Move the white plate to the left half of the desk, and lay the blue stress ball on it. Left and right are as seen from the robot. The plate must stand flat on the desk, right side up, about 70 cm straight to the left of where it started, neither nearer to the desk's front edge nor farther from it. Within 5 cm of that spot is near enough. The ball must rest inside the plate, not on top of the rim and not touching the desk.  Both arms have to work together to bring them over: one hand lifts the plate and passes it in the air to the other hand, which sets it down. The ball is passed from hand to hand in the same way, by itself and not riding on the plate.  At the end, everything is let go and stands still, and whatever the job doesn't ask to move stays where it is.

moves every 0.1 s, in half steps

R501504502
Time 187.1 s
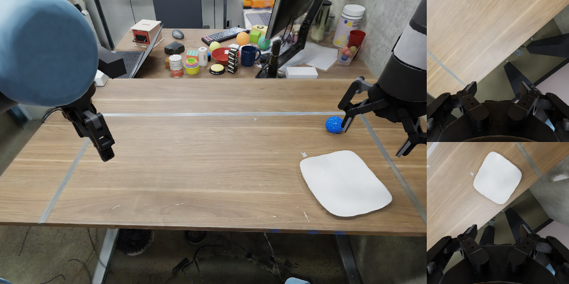C547 R573585322500600500574500433085 L446587322499600496573498431085

R508514506497498505500
R516528512495494512500
R526546517492492521500
R534558521493490528500
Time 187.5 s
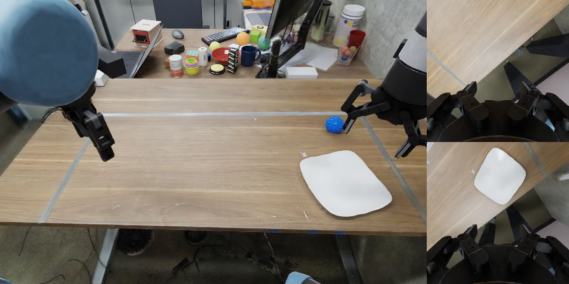C547 R576590325492600497576504435085 L446587322499600496573498431085

R543570521492488534500
R551580522496488541500
R557586519500488545500
R563588517505490549500
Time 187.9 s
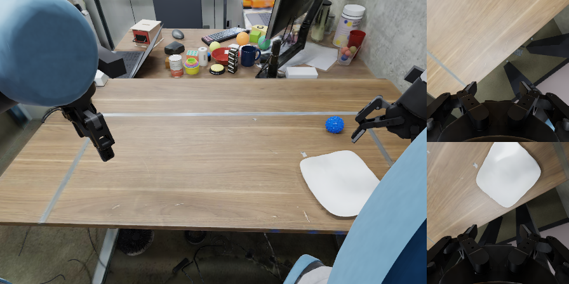C547 R586604329468594494578523441085 L446587322499600496573498431085

R567588516512492550500
R572588512521498551500
R573586508528502550500
R576582502532506546500
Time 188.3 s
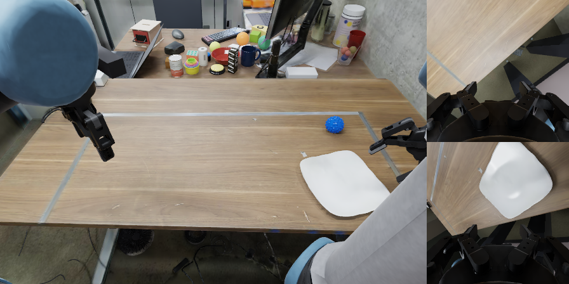C547 R600619332441580506567554448085 L446587322499600496573498431085

R579578499537508542500
R578572495540512537500
R576566492541516531500
R570558489541518525500
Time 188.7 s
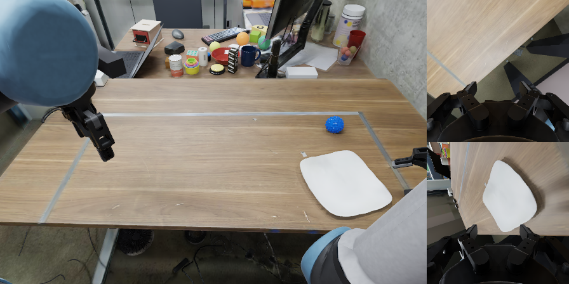C547 R615631332427561530549578461085 L446587322499600496573498431085

R565552486538520519500
R556544485534518515500
R545536484526516512500
R532526488519514507500
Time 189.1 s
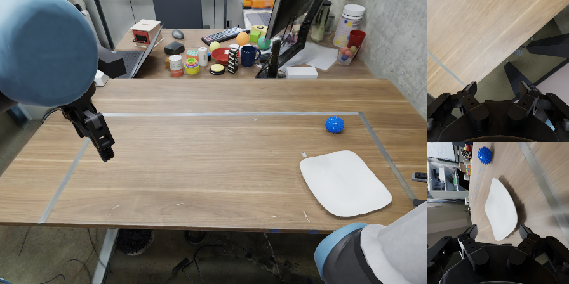C547 R626639329427547549539588474085 L446587322499600496573498431085

R519516491512510505500
R505508496505504503500
R499504498
R496502498
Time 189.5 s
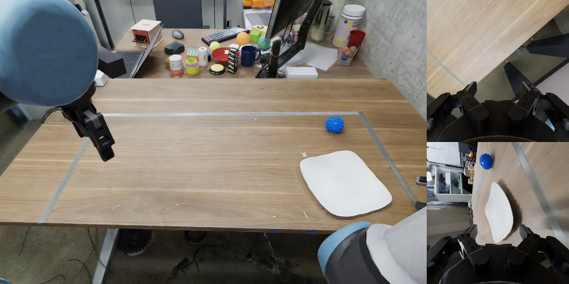C547 R627640329427544553537590476085 L446587322499600496573498431085

hold
R496502498
R497502500
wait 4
R496510501500500500460
R491522502500500500460
R490530504500502500460
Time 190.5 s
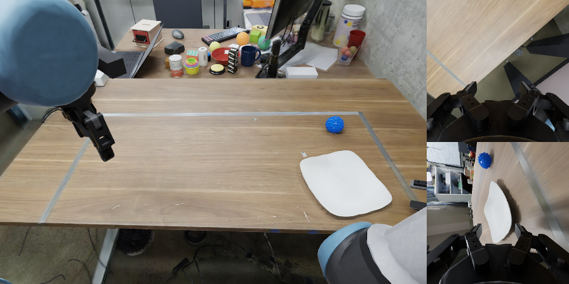C547 R627643329427544553537590476059 L446587322499600496573498431085

R490530506500502500460
R490528506500502500473
R490530506500500500485
R491530505
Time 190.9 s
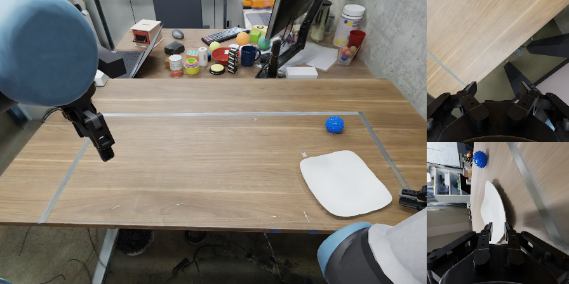C547 R625647329428544554536590476025 L446587322499600496573498431085

R491530505
R485526508
R482522510
R479514516
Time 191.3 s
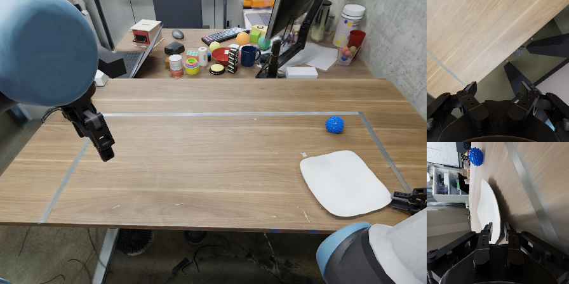C547 R623652331428544554536590476025 L446587322499600496573498431085

R478506517
R478502517
R479500516
R483500515
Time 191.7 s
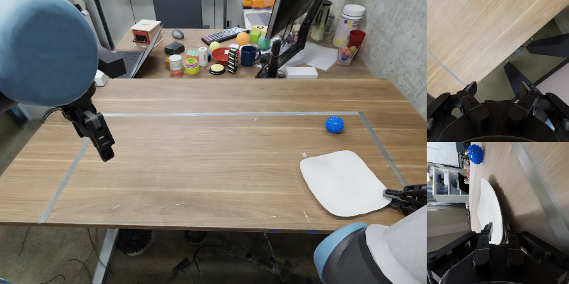C547 R619653334428543554536590476025 L446587322499600496573498431085

R485498513
R491498508500500500475
R495498504500500500475
R498498501502500499477
